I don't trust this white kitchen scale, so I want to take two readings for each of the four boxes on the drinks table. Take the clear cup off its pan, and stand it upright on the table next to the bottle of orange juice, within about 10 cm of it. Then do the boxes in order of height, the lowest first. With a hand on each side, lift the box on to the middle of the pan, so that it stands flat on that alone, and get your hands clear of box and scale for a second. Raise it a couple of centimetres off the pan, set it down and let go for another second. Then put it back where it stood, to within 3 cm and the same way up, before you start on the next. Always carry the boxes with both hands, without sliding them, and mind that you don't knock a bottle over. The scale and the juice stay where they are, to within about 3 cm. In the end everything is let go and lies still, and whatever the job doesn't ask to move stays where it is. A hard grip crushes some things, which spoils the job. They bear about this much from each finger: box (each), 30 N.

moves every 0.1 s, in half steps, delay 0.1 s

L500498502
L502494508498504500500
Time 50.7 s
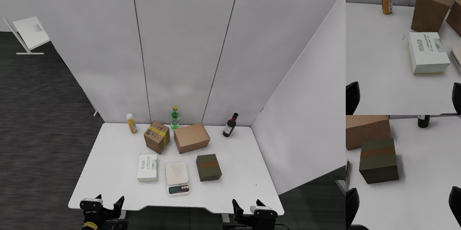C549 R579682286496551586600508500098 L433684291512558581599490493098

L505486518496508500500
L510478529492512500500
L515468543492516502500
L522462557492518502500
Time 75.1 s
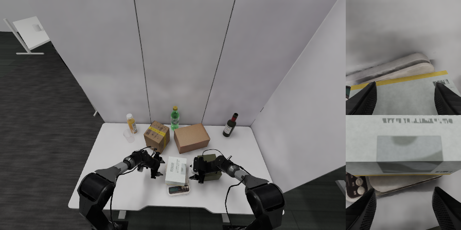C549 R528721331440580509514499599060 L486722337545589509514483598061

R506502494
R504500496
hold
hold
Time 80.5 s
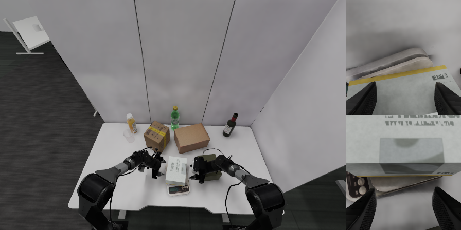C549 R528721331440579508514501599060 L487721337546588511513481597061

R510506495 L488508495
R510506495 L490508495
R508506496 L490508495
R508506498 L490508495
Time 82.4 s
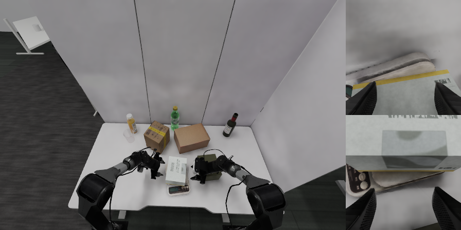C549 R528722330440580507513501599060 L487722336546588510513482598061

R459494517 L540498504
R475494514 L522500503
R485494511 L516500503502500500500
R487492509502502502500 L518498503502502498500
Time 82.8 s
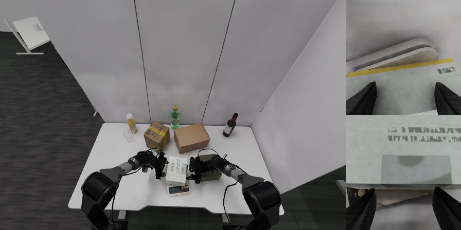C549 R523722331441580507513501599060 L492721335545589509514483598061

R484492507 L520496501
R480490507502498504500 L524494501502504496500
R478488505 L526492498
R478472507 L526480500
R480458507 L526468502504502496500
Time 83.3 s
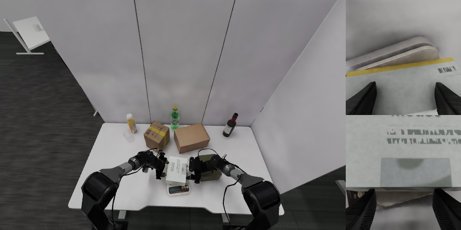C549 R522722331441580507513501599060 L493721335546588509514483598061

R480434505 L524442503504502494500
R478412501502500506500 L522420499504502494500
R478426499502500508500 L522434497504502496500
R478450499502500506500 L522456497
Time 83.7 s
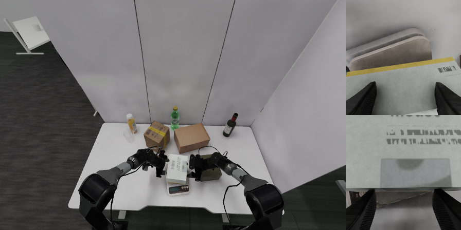C549 R523715332441581508513500599060 L494715336546588510513482598061

R478470499500498506500 L522478495
R478476501502498506500 L522484495
R478478501502498506500 L522484497502504496500
R478478501502500506500 L522484497502504496500
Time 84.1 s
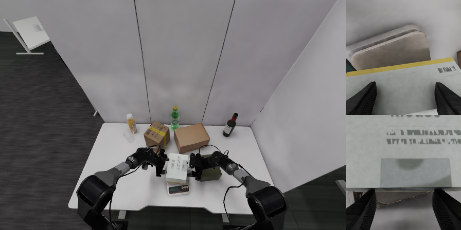C549 R522713332441581508513500599060 L493713336546588510513482598061

R480480499502500506500 L522484497502504496500
R480480499502500506500 L522486497502502494500
R480482499502498506500 L520486497502502494500
R480482499502498506500 L520488497
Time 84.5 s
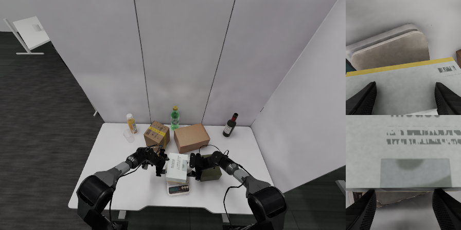C549 R522712332441581508514500599060 L493712336546588510513482597061

R452482505502496506500 L492490497500500496500
R427480511502494506500 L466492500500498496500
R405480514502492506500 L444494501500494496500
R399484514502492506500 L438496500500494496500
R397486514504492506500 L438498500500494496500
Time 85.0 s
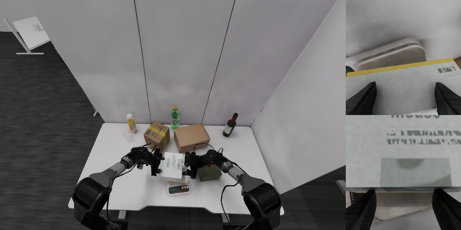C549 R514711333440580506511501599060 L485712337545589511511482598061

R397486514504492506500 L438498500498496496500
R397486512504490506500 L438500500498494496500
R396488510504490506500 L440500500498494496500
R398492510504490506500 L442506498498494494500
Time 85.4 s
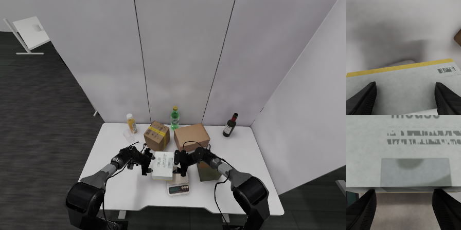C549 R501712336440580503506501600060 L472713339544589514506482598061

R398494508502490506500 L442510496496496494500
R398500508502490506500 L446516495496496494500
R398502506502490506500 L447522493496498494500
R402510504502490506500 L450528495496498494500
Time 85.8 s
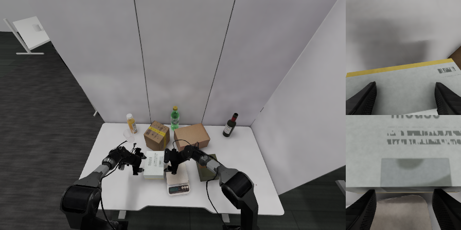C549 R488714339440580501501500600060 L459715340543589516501482598061

R404514504502492506500 L454536495494500494500
R412526501502494506500 L464548494492500493500
R418534501502494506500 L472558494492502493500
R438532498504496506500 L491556491494502492500
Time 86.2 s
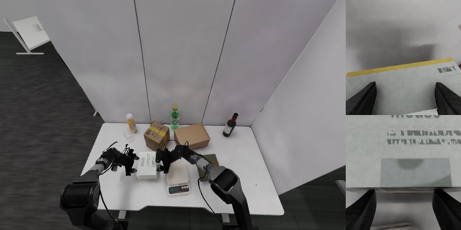C549 R477720341440580498498501600060 L448720341543589517498482598061

R454524497504498506500 L507546490496504492500
R464514494506498508500 L515536489496504492500
R466508494506498508500 L517530489496504494500
R467508492504498508500 L519526487494504494500
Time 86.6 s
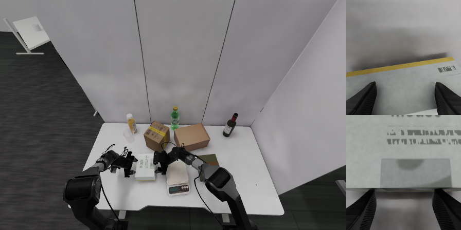C549 R475727342441581497497501600060 L446727341544588517498482598061

R469510490504498508500 L521524483492504495500
R478506493504498506500 L513518487494504496500
R486502497504500504500 L505512492496502498500
R496500500502500502500 L498506496498500498500
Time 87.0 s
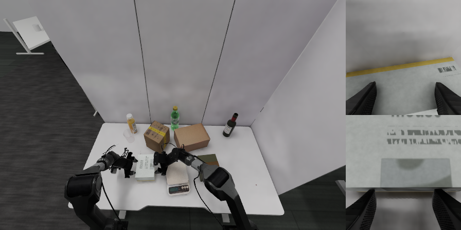C549 R475730342440580497497501600060 L445730342543589517498482598061

R504500504502500500500 L488504499498498500500
R516490507 L478496501
R529482512 L470488504
R535468510 L468468502
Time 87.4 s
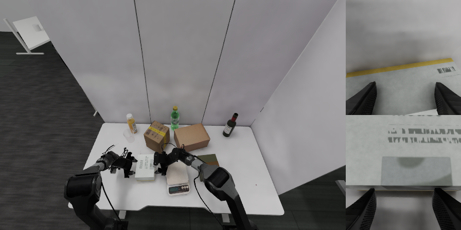C549 R475729342440580497496501600060 L444729342543588517498482598061

R535456510 L466454500
R526452506 L476442499
R516450503 L484438499
R510468501 L488458497
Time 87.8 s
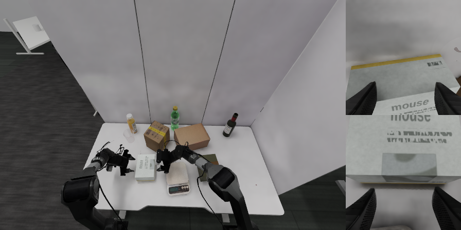C549 R479723343439579498496500600060 L441722342544588517498482598061

R508482503 L490480497
R506490508 L490496497
R504494508 L490498499
R504494508 L490498501
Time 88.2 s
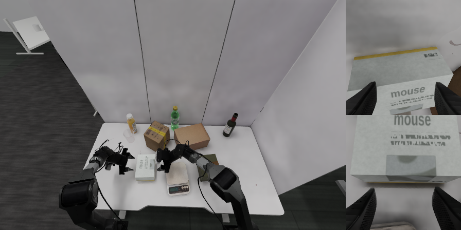C549 R479720342440580497496501600060 L441718342544588516498483598061

R504494508 L490498501
R504494508 L492498500
R504494506 L494500500
R502496504
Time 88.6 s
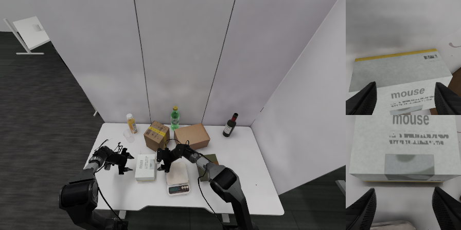C549 R479720343440580498496500600060 L440718342543589516498483599061

hold
hold
hold
R518494501492512500500 L512490499506514506500
R536490502484524499500 L524482499511528509500
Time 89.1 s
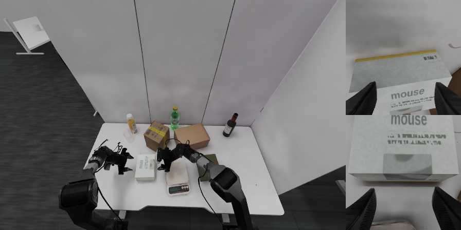C549 R480719343440580498497500600060 L439718342543589516498483598061

R550488501478534499500 L536478498515540511500
R554492499476538499500 L542478497515544511500
R554494497474538500500 L546482497517546511500
R554494497474538500500 L546482497517546511500
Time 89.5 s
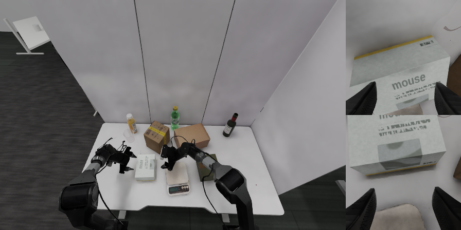C549 R487716344440580501514510598060 L444714342541590515517476596061

R554492497474538500500 L548484499519546511500
R554492497476538501500 L548486499521546511500
R554492497476538501500 L550490499521546509500
R554494497476538501500 L550492501523546509500
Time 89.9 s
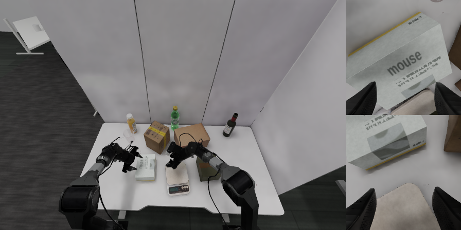C549 R496713345440580504535522591060 L451712341540591513542470586061

R552492497474540502500 L550492505525544509500
R552494495474540502500 L551492507525544509500
R552494493474538502500 L553494507527544508500
R554496493476538501500 L553496507527544508500
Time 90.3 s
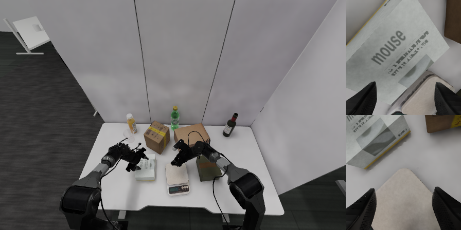C549 R505710345441580508554533577060 L459711341539591512562464569061

R556498495476538501500 L555496507527542508500
R556498495476538501500 L555498507527542508500
R556500495476538501500 L555498507527544508500
R554500495478536503500 L557500507527544508500
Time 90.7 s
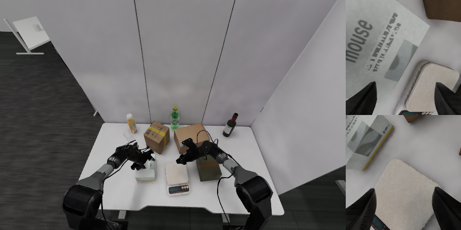C549 R514708345441580511569542559060 L468710340539591515578459548061

R554502493478536503500 L557502507527544508500
R554502493478538503500 L559506506525544509500
R552500493476538503500 L557508507525544509500
R552500495476538505500 L558508504525544509500
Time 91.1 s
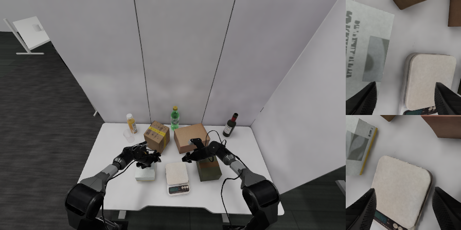C549 R522706346443581515579549538060 L476710341539590517588458522061

R554502495476538505500 L558508504525544510500
R556504493476538505500 L558506504525544510500
R554504493476538505500 L558506504525542509500
R554504493478538505500 L558506504525542509500
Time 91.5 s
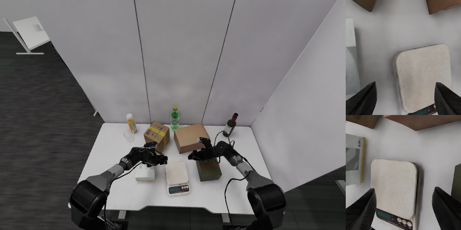C549 R532705346444581519583554514060 L485710340539590519592461495061

R552504493478538505500 L560508504525544509500
R552506491478538505500 L560508504525544509500
R552506491478538505500 L560506502525544509500
R552508491478538505500 L560506502525542509500
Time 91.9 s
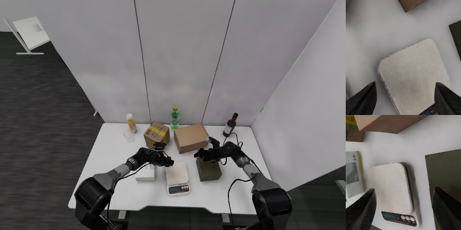C549 R540704346446581523581557489060 L494710340540590520589467469061

R552510491478538505500 L560506502527542508500
R552510491478538505500 L560506502526542506500
R554510491478538505500 L560506502526544506500
R554512491478538507500 L560506502526544506500
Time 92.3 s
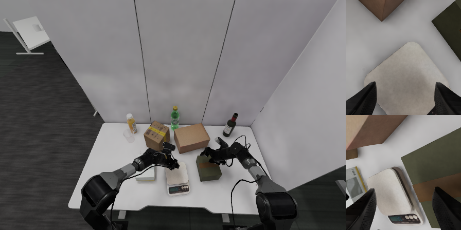C549 R549703346449582526574557465060 L502710340541589522581476446061

R552514491478538507500 L562506500527544508500
R550514491478538507500 L564506500527544508500
R547514489480538507500 L564506500527542508500
R547516489480538507500 L562506500528542506500
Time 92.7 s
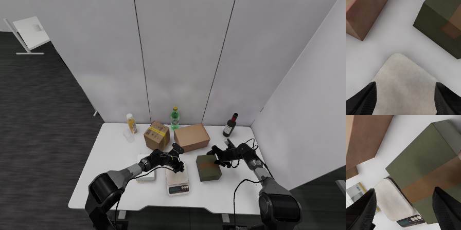C549 R558703346452583529562556444060 L511711340542588523566488426061

R545518489480538507500 L562504498528542506500
R546520491480538507500 L564504498528542506500
R545522489480538507500 L564504498528542506500
R545524489481540509500 L564506498528542506500
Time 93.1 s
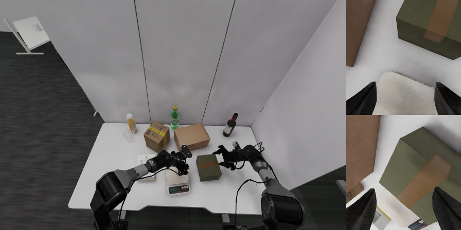C549 R566705345455584532545552427060 L520711340544586525548501412061

R530522492486528505500 L548506497520530505500
R524522495488524505500 L544504497518528503500
R522522495490522505500 L542504497518526503500
R526522494490524505500 L544504497518526503500
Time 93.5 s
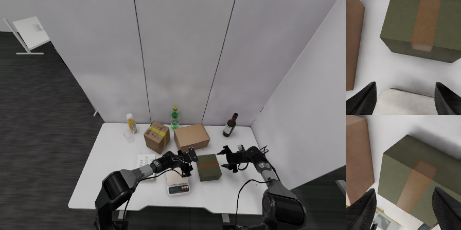C549 R571706344457584532530547417060 L526711340546585527532512406061

R518520497492518504500 L534504496514518501500
R514518499494516504500 L530506496512516501500
R512520499494514504500 L528504498510514501500
R512522499494516504500 L530504498510516501500
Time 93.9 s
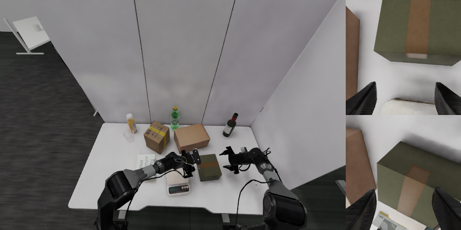C549 R574708344458585533522544413060 L530711340547584528522519404061

R512522501494518504500 L532504496512516501500
R514524501494518504500 L530506494510516501500
R512522499494516504500 L528508494510516501500
R508520500496510504500 L522506497508512500500
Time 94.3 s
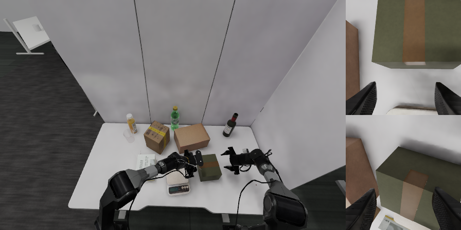C549 R576709344460585535514543411060 L533711340548583528515524404061

R504518500496506502500 L518506495504506500500
R500518500 L516504495
R500518500 L514504495
R500516500 L512506495
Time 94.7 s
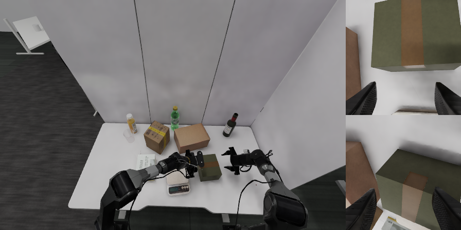C549 R577709344460585535511543410060 L534711340548583528511526404061

R500514498 L512506495
R498508498 L510504497
L508502498
L504500500
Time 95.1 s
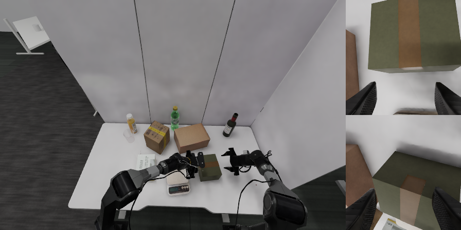C549 R577711343460585535510542410060 L535712339548583528510526404061

hold
hold
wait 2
R498526502 L496528500
R494552504 L494554498
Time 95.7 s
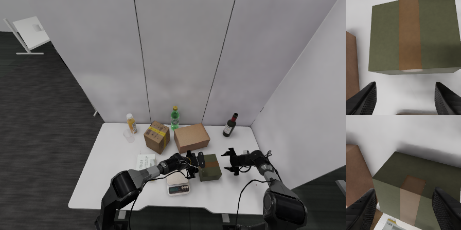C549 R577712343460585535510542410060 L536712339549582528511527404061

R488574505 L500574498
R482580503 L508584500
R486554503 L508558502
R482534501 L514538501
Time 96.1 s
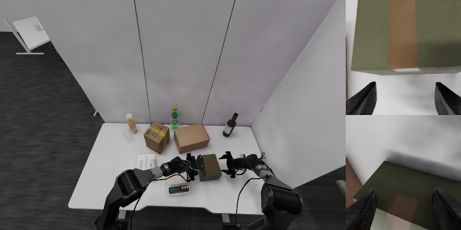C549 R575723343460585534509541409060 L537722340549583529511527404061

R478522501 L520524499
R474514500 L524512501
R476506497500498502500 L524500501502500498500
R478500493498496504500 L520490503504500496500
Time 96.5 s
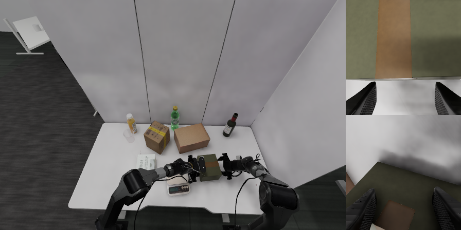C549 R572727344460585535509542410060 L539727340548583528511526404061

R473500488496492506500 L522484501504502494500
R463500480495488508500 L528474498505502490500
R454498475493486510500 L536466498507504488500
R444498469491484513500 L544458497509504483500
